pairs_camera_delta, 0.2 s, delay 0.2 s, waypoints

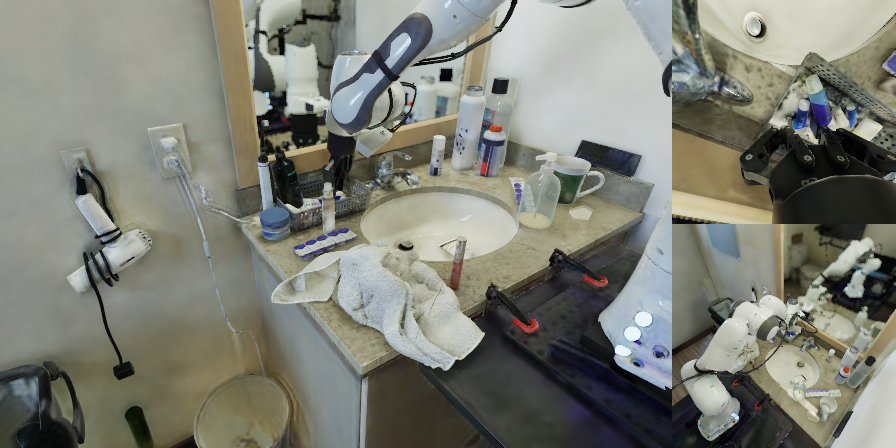R -1 -93 1059, -11 81 58, -48 47 -74, 37. Camera 503, -1 -86 -51

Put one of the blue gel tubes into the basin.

position x=-6 y=+12 z=+10 rotation rx=-0.1 ry=+0.2 rz=+0.7 grip=-1
